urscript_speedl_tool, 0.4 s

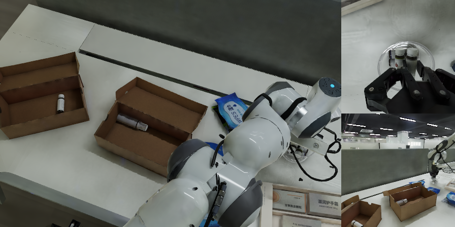R 428 1192 583, 0 100 0, -88 0 47, 24. Camera 1253, 0 86 50, 100 0 0

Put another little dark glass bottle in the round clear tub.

speedl(in_tool([-0.003, 0.002, 0.001, 0.00, -0.01, -0.01]), a=5)
rq_move(137)
